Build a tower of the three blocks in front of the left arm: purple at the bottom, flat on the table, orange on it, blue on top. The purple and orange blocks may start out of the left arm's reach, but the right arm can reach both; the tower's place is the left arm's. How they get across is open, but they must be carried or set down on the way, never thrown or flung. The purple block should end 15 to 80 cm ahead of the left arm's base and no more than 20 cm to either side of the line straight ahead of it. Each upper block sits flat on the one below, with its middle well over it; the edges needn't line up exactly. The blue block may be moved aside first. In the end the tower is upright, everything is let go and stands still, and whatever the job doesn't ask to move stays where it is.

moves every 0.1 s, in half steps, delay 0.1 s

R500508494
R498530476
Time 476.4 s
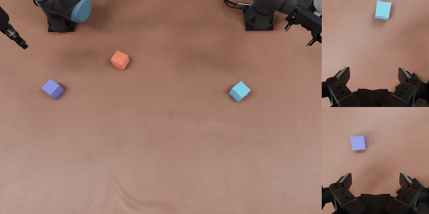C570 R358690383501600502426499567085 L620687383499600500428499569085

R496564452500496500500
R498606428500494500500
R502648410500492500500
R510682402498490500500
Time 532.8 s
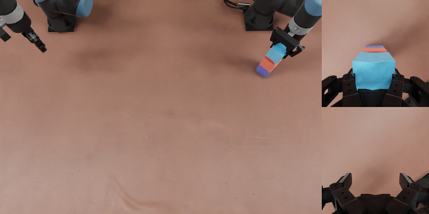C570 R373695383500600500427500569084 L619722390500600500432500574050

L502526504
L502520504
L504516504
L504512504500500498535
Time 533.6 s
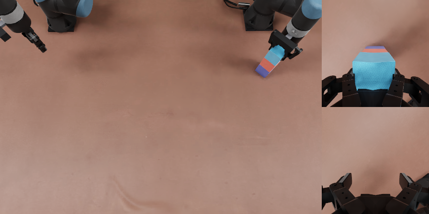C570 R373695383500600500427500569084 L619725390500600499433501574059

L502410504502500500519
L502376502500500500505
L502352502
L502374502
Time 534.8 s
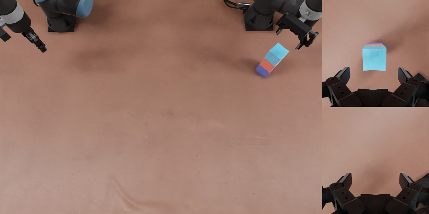C570 R373695383500600500427500569084 L619702390500600499433501574085

hold
hold
hold
hold
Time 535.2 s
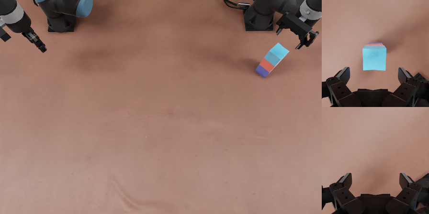C570 R373695383500600500427500569084 L619702390500600499433501574085

hold
hold
hold
hold
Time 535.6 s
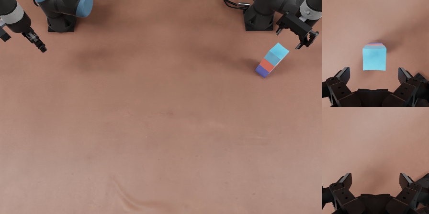C570 R373695383500600500427500569084 L619702390500600499433501574085

hold
hold
hold
hold
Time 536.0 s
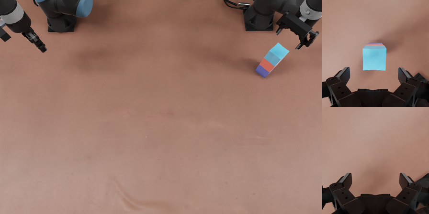C570 R373695383500600500427500569084 L619702390500600499433501574085

hold
hold
hold
hold
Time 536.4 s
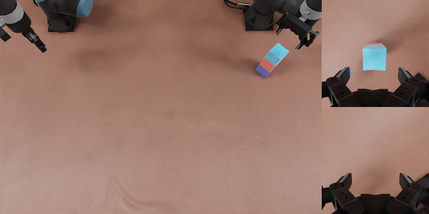C570 R373695383500600500427500569084 L619702390500600499433501574085

done
